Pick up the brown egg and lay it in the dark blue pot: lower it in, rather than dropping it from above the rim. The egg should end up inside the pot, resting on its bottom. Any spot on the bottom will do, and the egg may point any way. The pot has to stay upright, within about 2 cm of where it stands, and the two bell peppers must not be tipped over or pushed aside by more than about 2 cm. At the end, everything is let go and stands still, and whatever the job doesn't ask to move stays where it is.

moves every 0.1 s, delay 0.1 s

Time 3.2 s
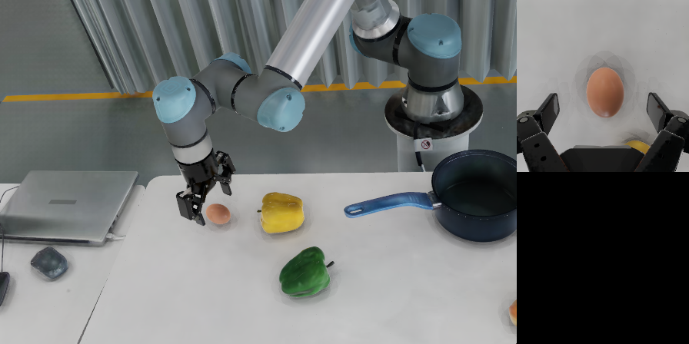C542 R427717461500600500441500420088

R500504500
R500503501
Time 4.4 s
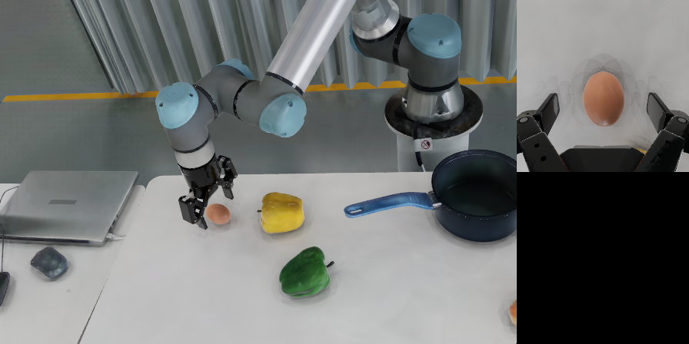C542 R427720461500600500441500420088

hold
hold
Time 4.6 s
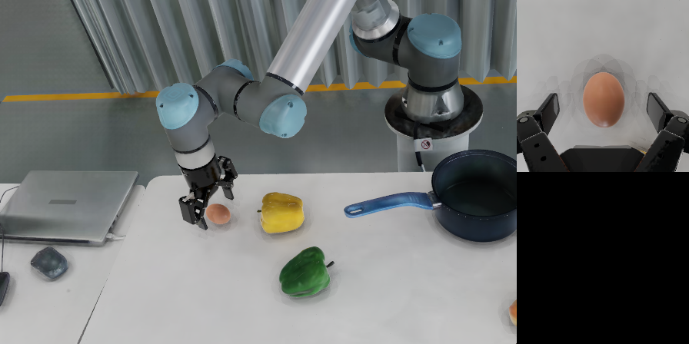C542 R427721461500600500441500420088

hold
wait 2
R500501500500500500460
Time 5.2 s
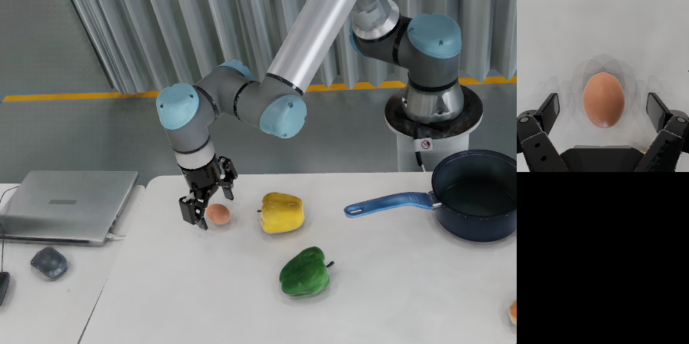C542 R427721461500600500441500420079

R500500500500500500460
R500500500500500500460
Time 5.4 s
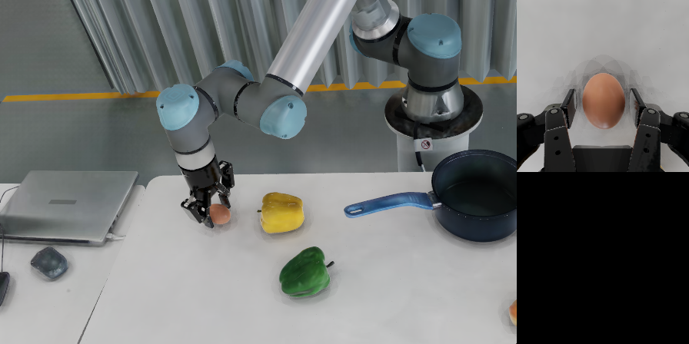C542 R427721461500600500441500420051

R500500500500500500460
R500500500500500500460
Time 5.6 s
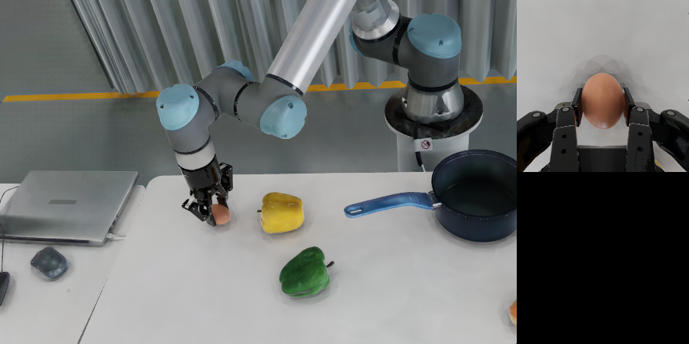C542 R427721461500600500441500420041

R500500500500500500460
R500494500500500500460
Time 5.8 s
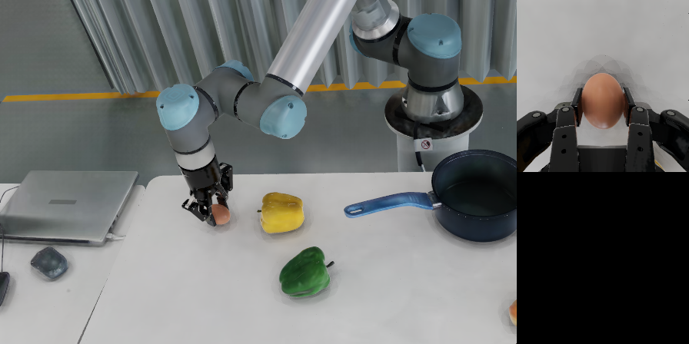C542 R427721461500600500441500420041

R500488500
R500482499
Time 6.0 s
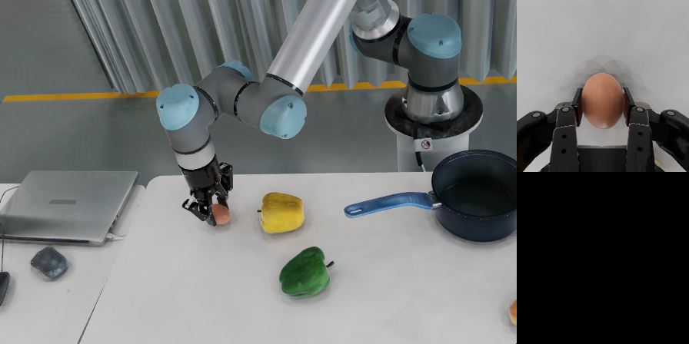C542 R427721461500600501441500420041

R499481499
R499481499
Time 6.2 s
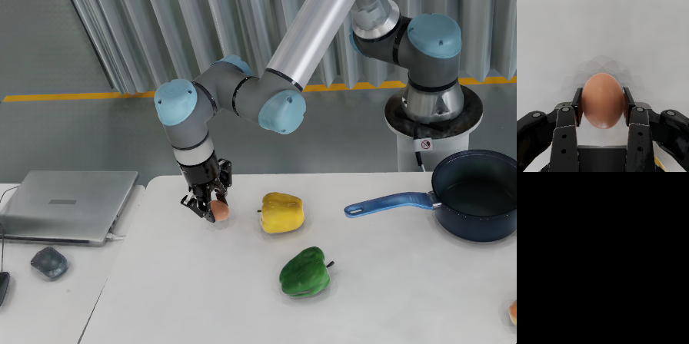C542 R427718461500600501441501420041

R499481500
R500481500
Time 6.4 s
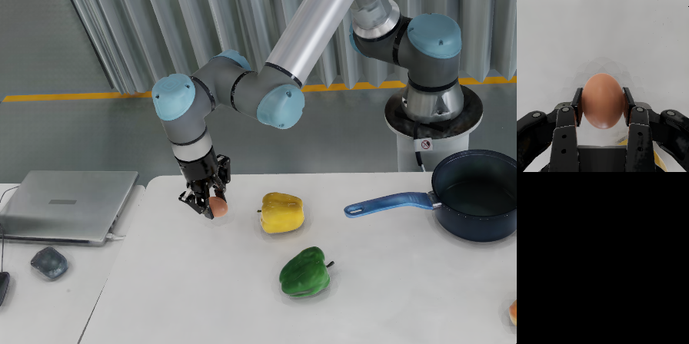C542 R427715461500600501441501420041

R500481500
R499486499
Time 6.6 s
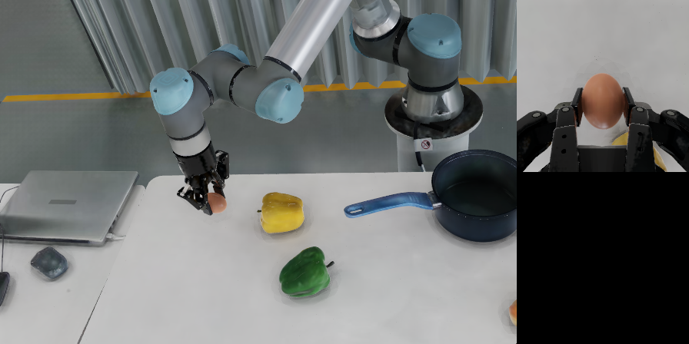C542 R427712461500600501441501420041

R500486499
R502485499
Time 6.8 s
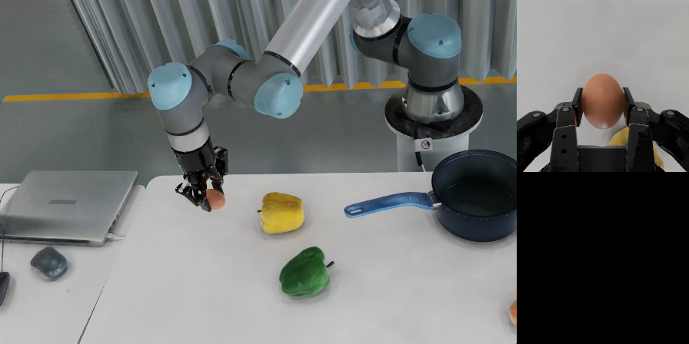C542 R427709461500600501441501420041

R504481499
R504481499
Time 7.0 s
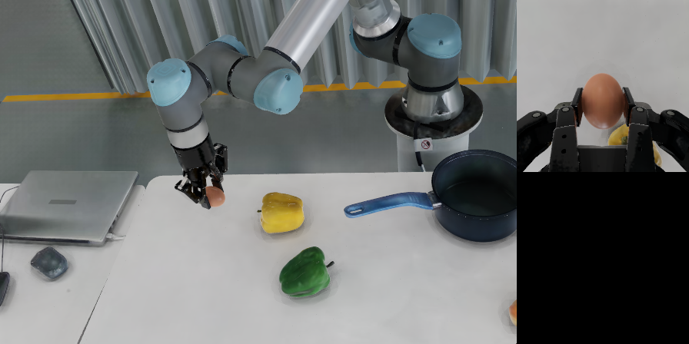C542 R428707461500600501441501420041

R504481499
R503482499
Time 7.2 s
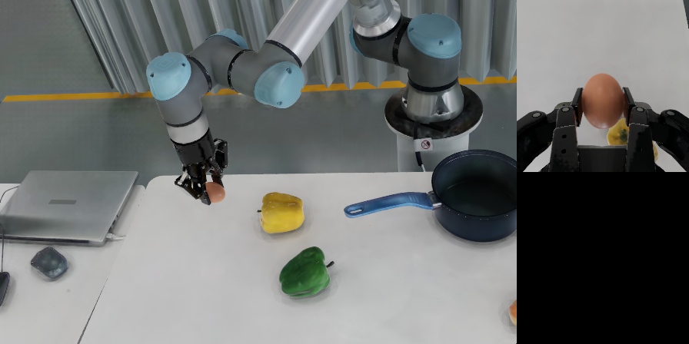C542 R428704461500600501441501420041

R503482498
R504482499
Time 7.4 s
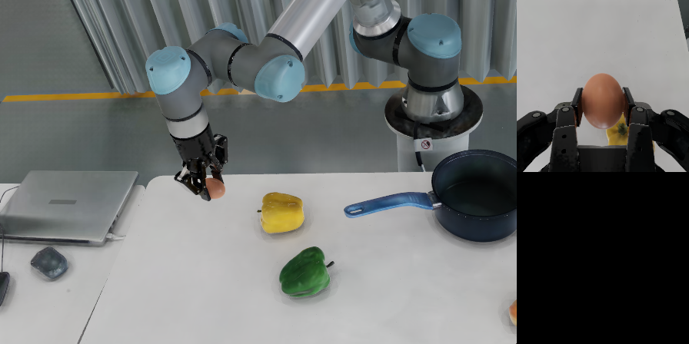C542 R429701461500600501441501420041

R503487499
R501492499
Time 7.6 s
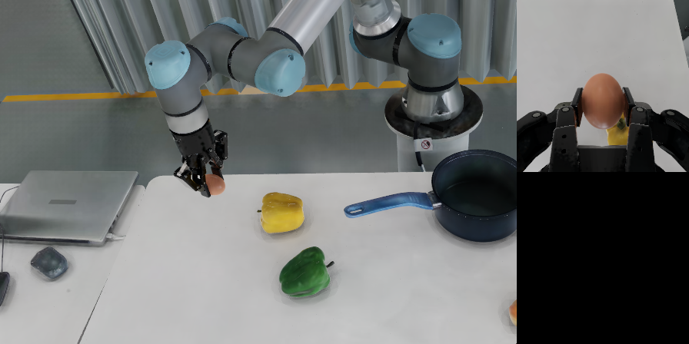C542 R430698461500600501441501420041

R500497499
R500498499
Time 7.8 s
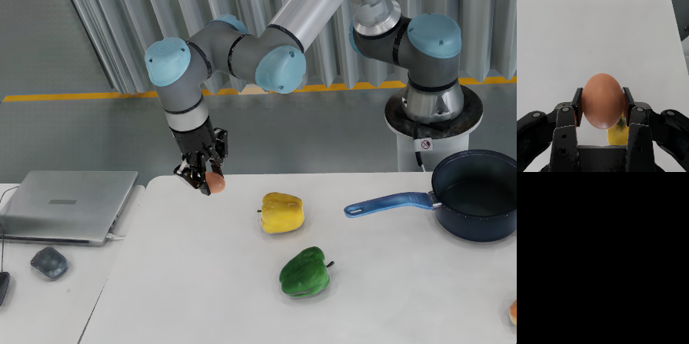C542 R430697461500600501441500420041

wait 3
R505498496
R522495484
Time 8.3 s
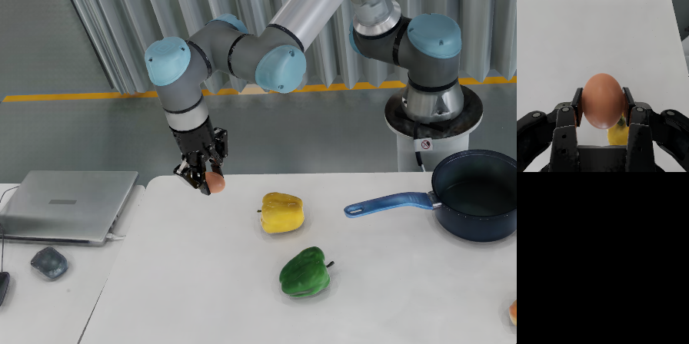C542 R430697460500600500441500420041

R547492468
R573490455
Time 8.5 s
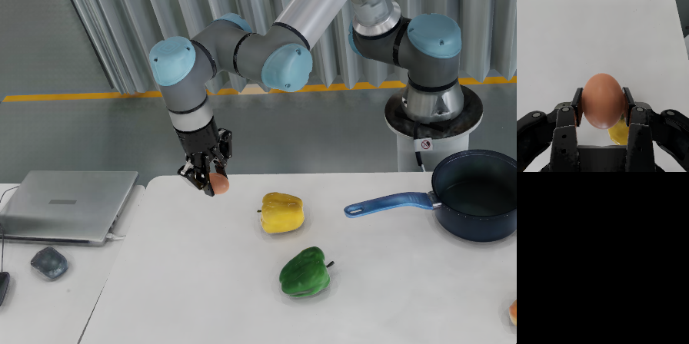C542 R435696457500600500440500420041

R594488449
R612487451
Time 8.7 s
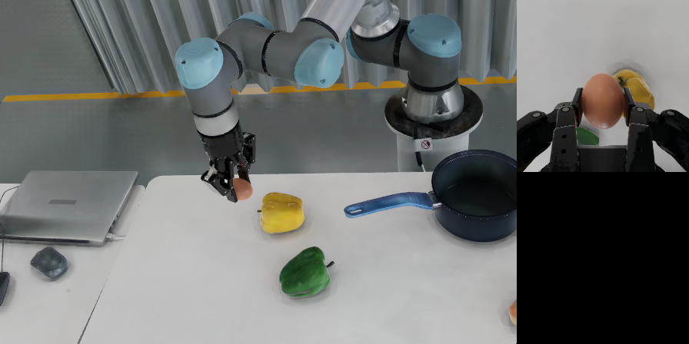C542 R449694448500600500441500420041

R625487458
R633489470
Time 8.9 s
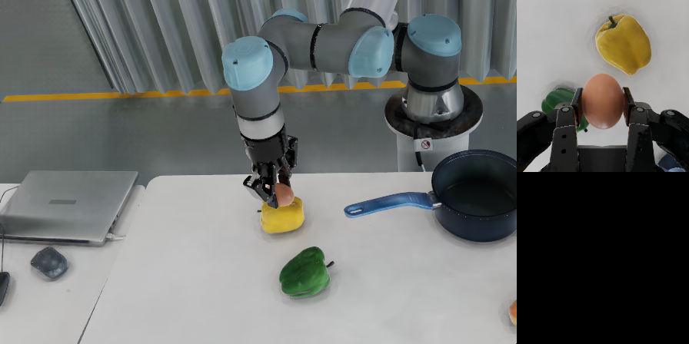C542 R470692439500600500441500420041

R634491483
R630494497
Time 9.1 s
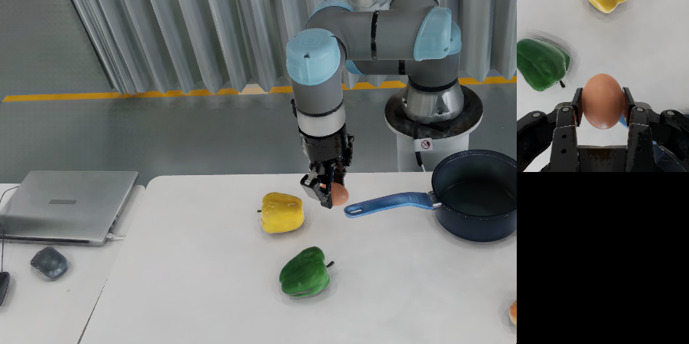C542 R495689433500600500441500420041

R620496508
R607499518
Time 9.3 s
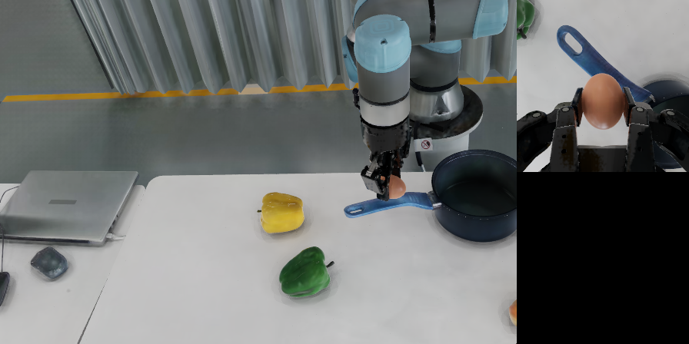C542 R519688433500600500441500420041

R590501523
R571502525
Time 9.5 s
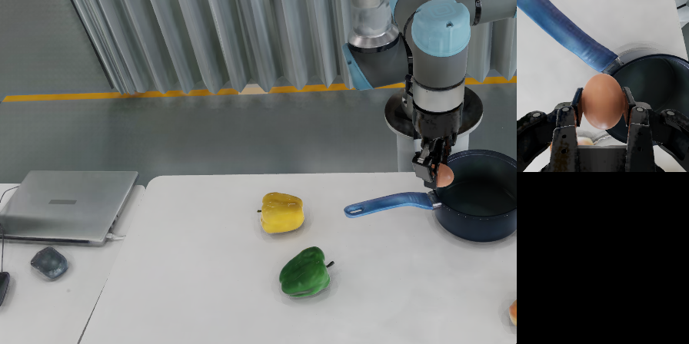C542 R538688436500600500441500420041

R551502521
R530502514
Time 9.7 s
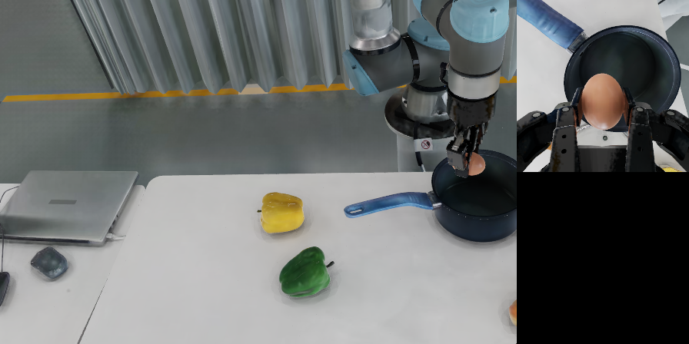C542 R551688441500600500441500420041

R513502506
R503501502
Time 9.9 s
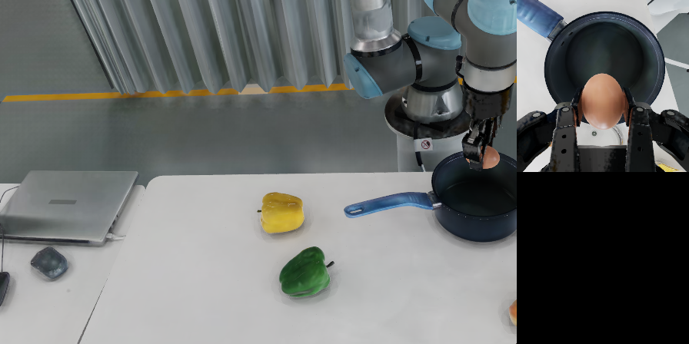C542 R556689443500600500441500420041

hold
hold
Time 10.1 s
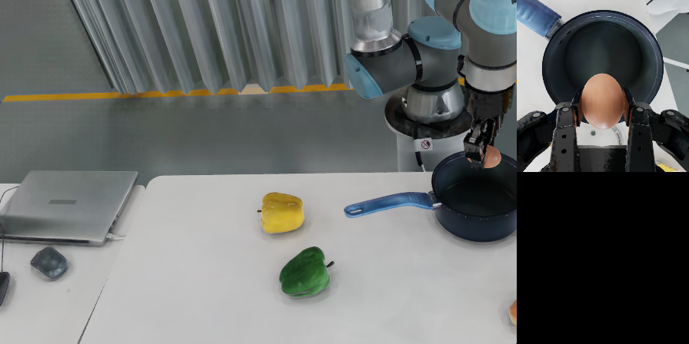C542 R556689443500600500441500420041

hold
R500507501
R500513501
R500517500
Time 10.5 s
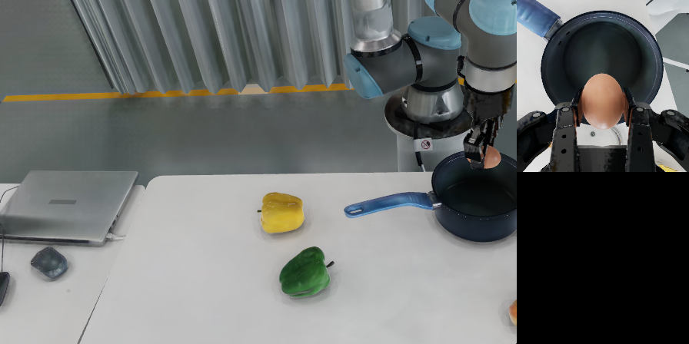C542 R556690443500600500441500420041

R500517499
R500517500
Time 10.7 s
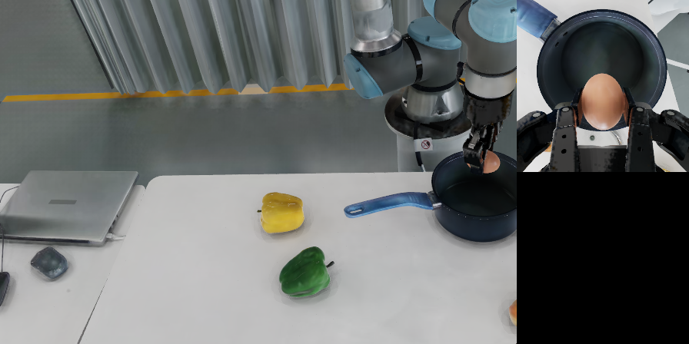C542 R556693443500600500441500420041

R500517500
R500516500
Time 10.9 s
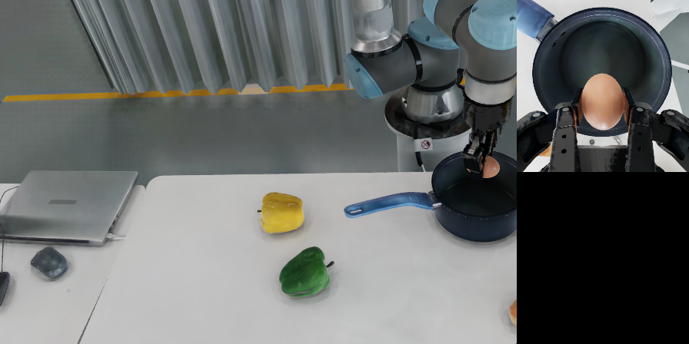C542 R556696443500600500441500420041

R500516499
R500516500
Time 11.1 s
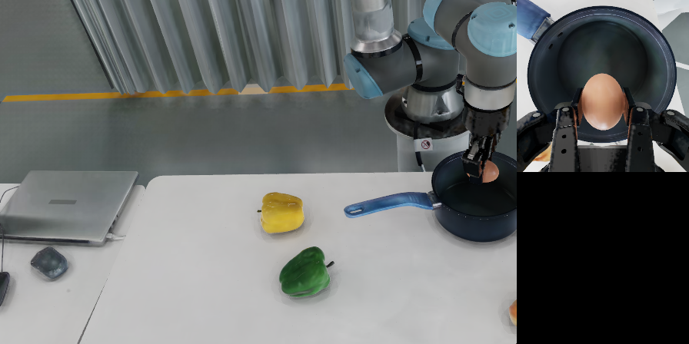C542 R556699443500600500441500420041

R500517500
R500517500
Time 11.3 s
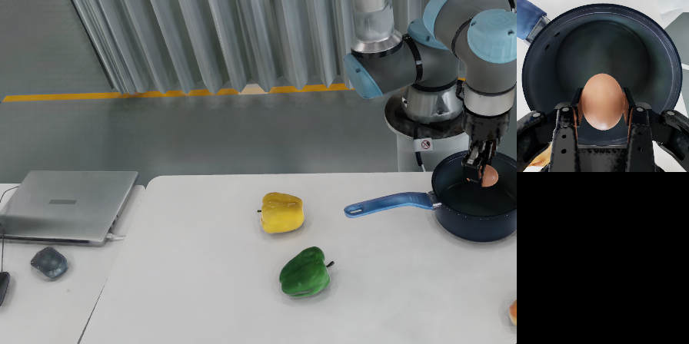C542 R556702443500600500441500420041

R500517500
R500516500
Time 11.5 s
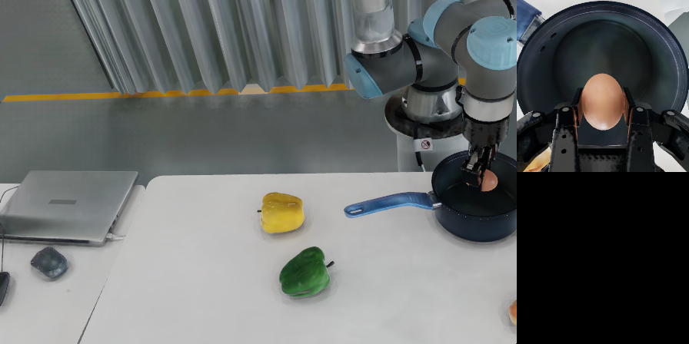C542 R556705443500600500441500420041

R500515500
R500511500
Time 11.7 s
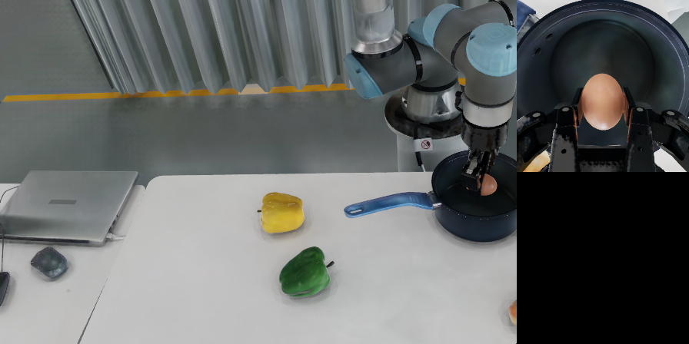C542 R556707443500600500441500420041

R500510500
R500510500
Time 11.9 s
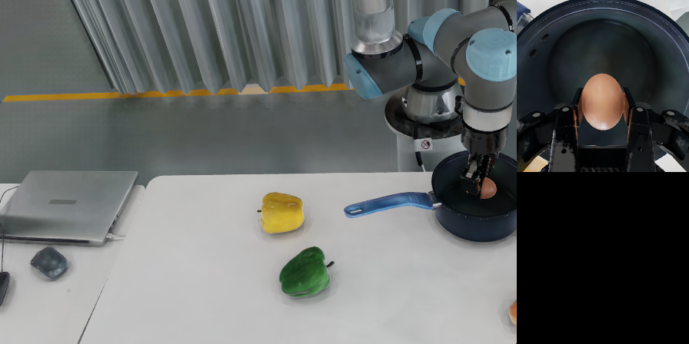C542 R556709443500600500441500420041

R500511500
R500510500
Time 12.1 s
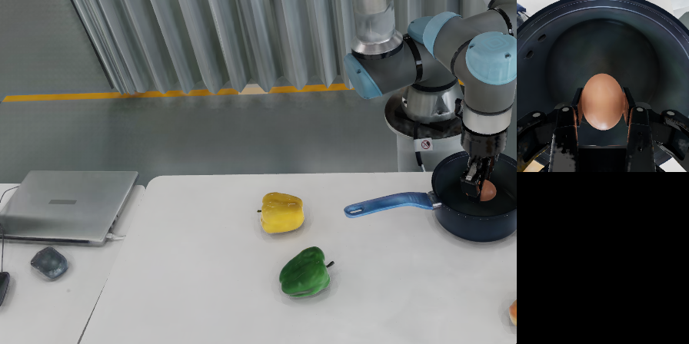C542 R556711443500600500441500420041

R500509500
R500508500
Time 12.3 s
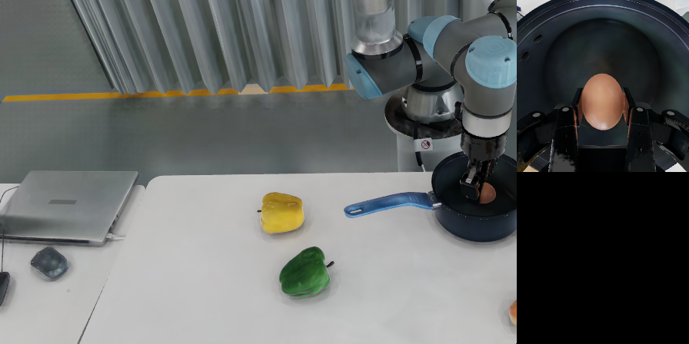C542 R556713443500600500441500420041

R500507500
R500507499
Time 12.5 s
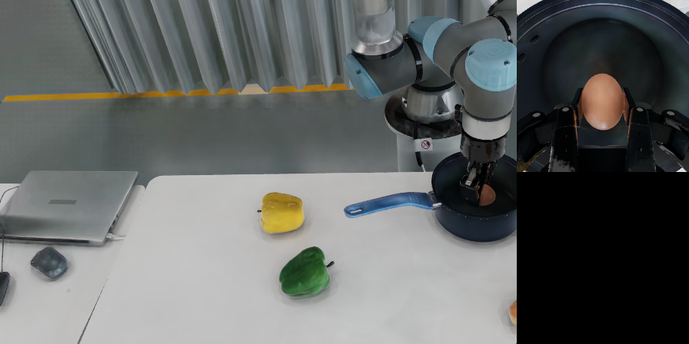C542 R556714443500600500441500420041

R500506500
R500506500
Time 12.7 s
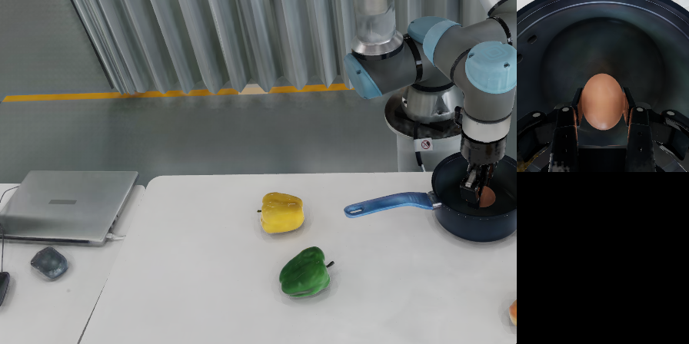C542 R556715443500600500441500420041

R500505500
R500505500
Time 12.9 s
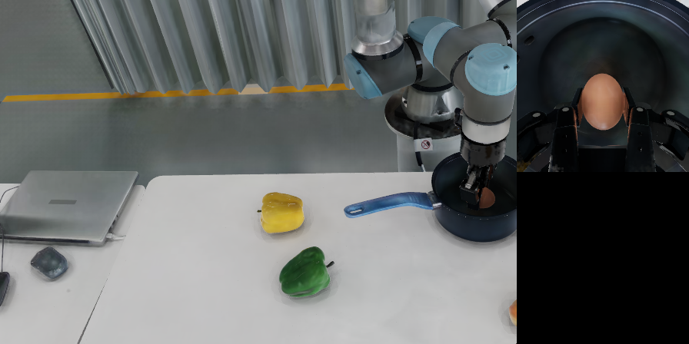C542 R556716443500600500441500420041

R500504500
R500504500
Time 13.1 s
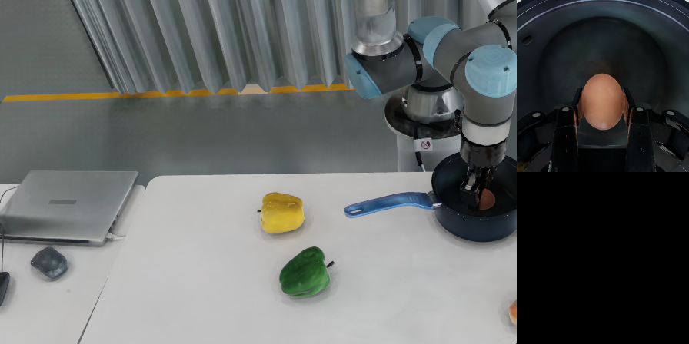C542 R556717443500600500441500420041

R500504500
R500504500
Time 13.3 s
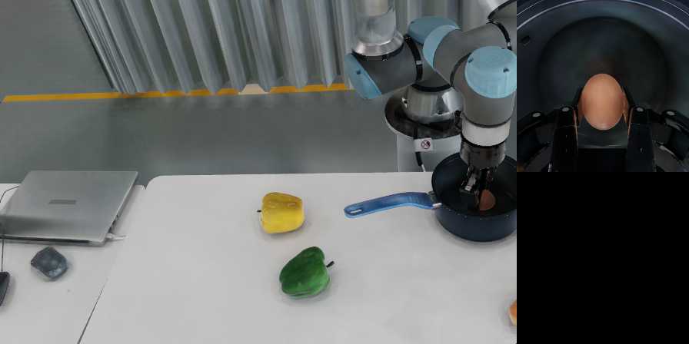C542 R556717443500600500441500420041

R500504500
R500503500
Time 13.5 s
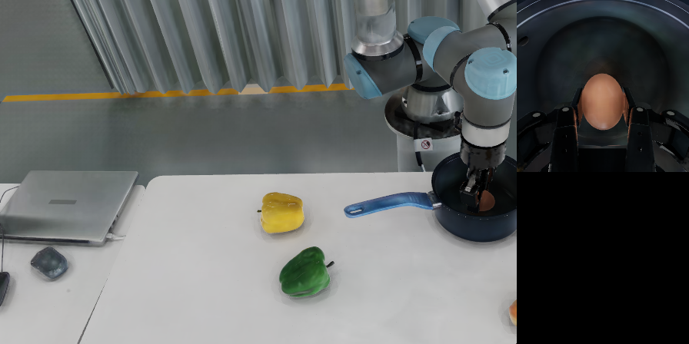C542 R556718443500600500441500420041

R500503500
R500503500
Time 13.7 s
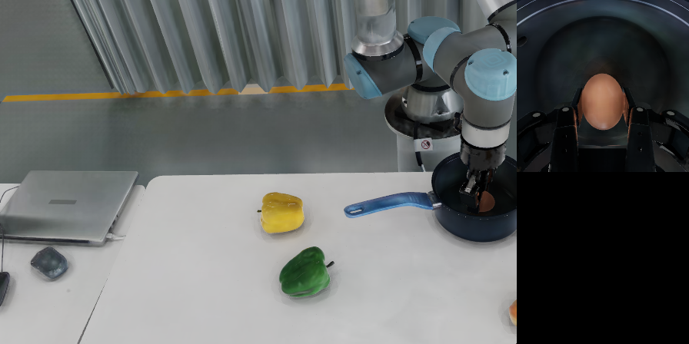C542 R556718443500600500441500420041

R500504500
R500504500
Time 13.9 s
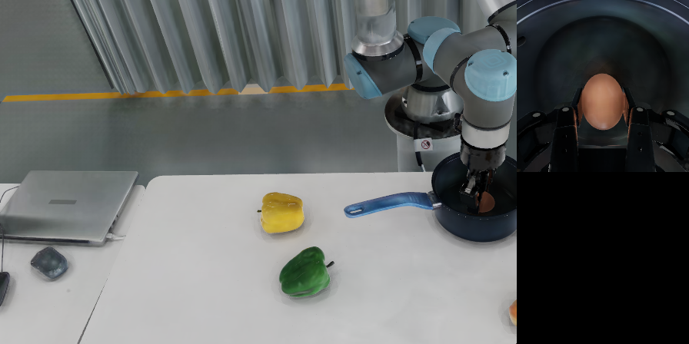C542 R556719443500600500441500420041

R500504500
R500503500
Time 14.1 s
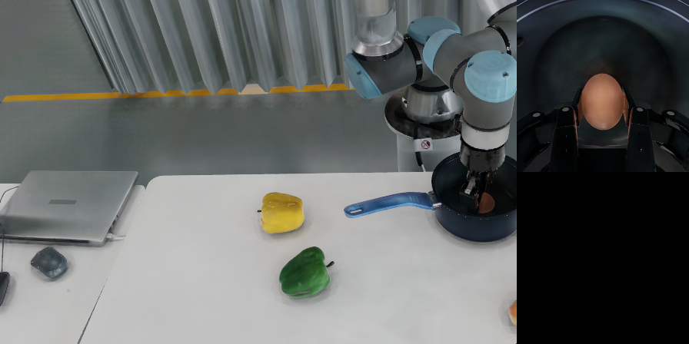C542 R556719443500600500441500420041

R500502500
hold
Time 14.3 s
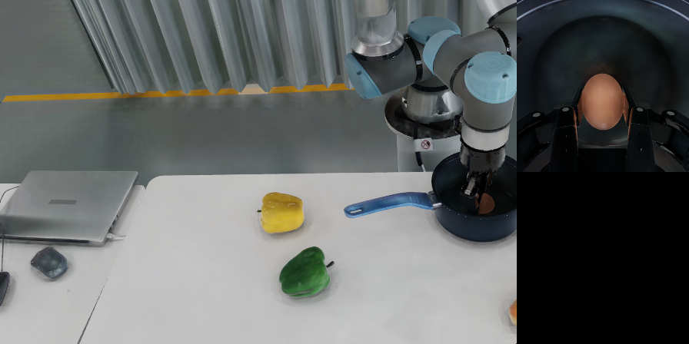C542 R556720443500600500441500420041

hold
hold
R500500500500500500519
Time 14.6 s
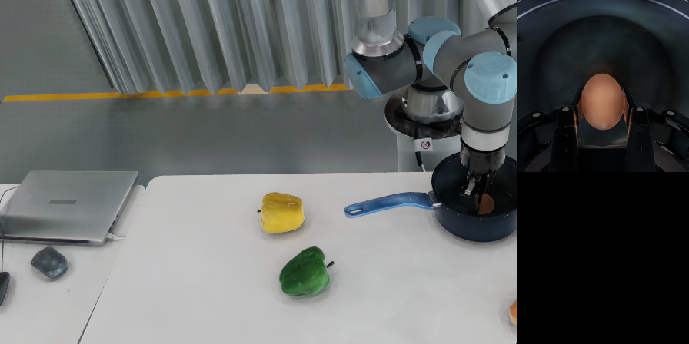C542 R556720443500600500441500420041

R500499500500500500519
R500499500500500500519
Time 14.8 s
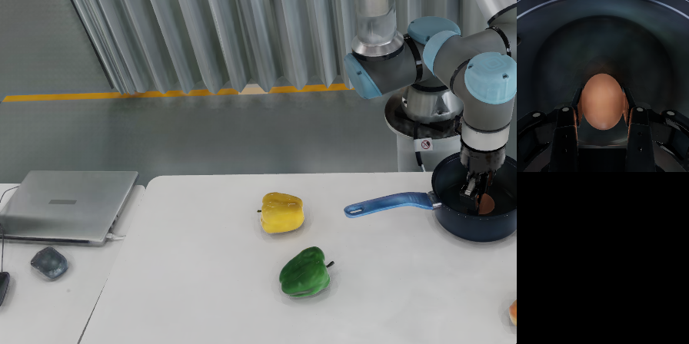C542 R556720443500600500441500420043

R500499500500500500514
R500498500
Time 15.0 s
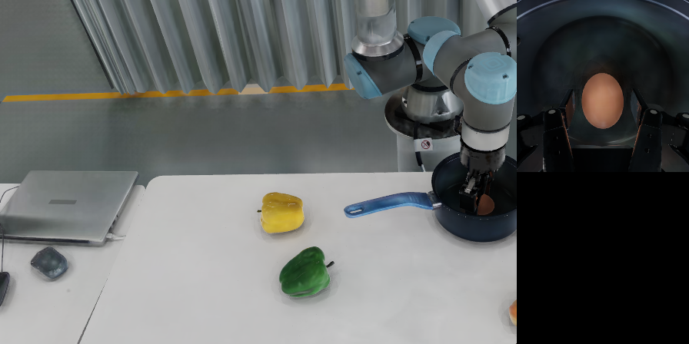C542 R556720443500600500441500420059

R500496500
R500491499
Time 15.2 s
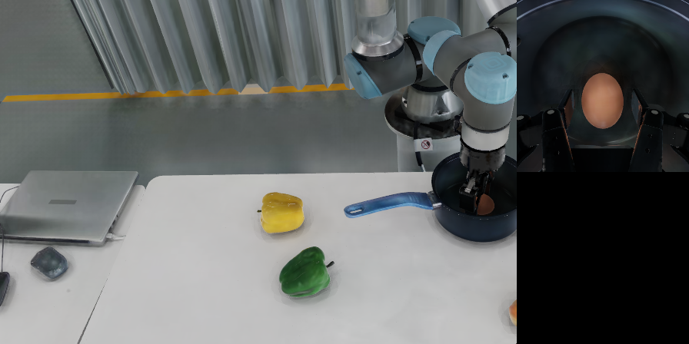C542 R556719444500600501441500420060

R500486499
R500483499
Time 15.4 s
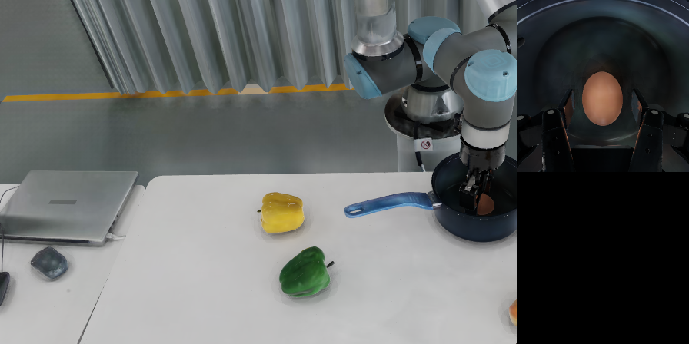C542 R556718443500600501441500420060

R500483500
R500483500
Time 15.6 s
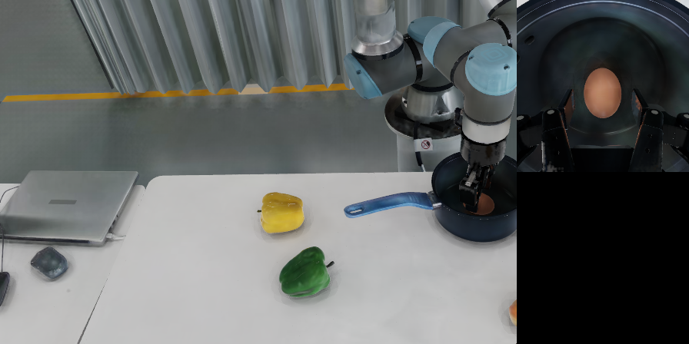C542 R556715443500600501441500420060

R500483500
R500483499
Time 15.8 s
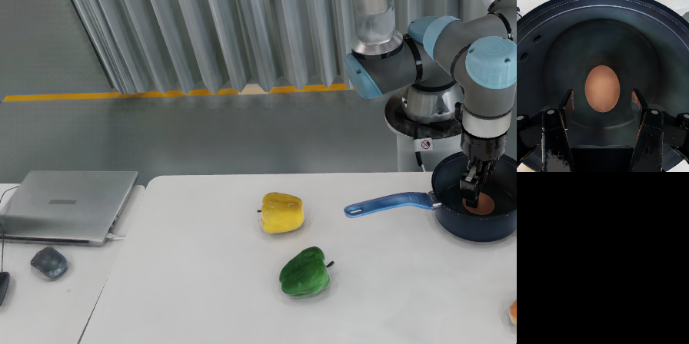C542 R556712444500600501441500420060

R500483499
R500488499
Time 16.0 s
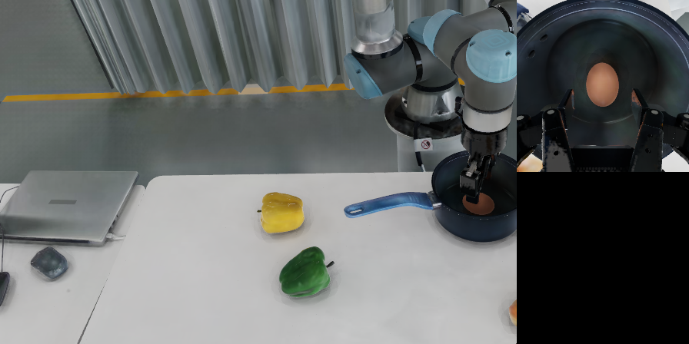C542 R556709443500600501441500420060

R500488500
R500487500
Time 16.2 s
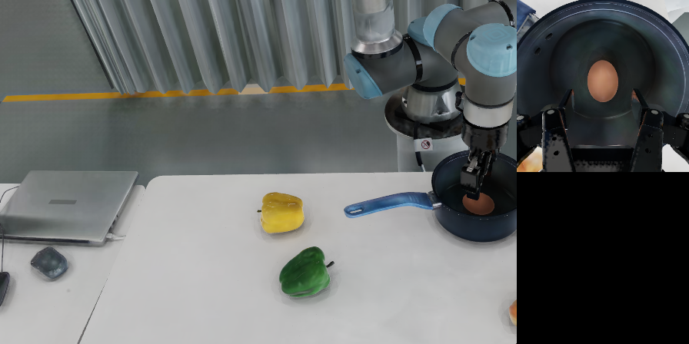C542 R556707443500600500441500420060

R500483500
R500483500
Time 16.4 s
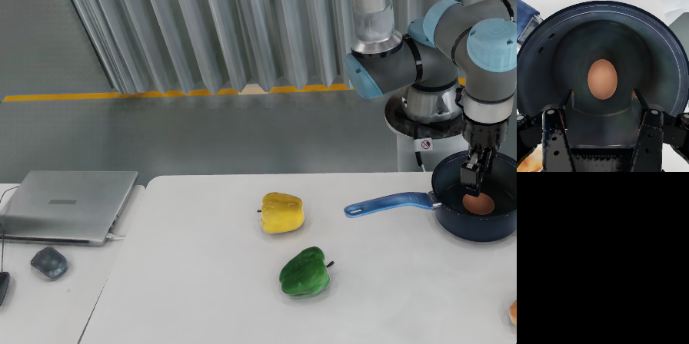C542 R556704443500600500441500420060

R500483500
R500483499
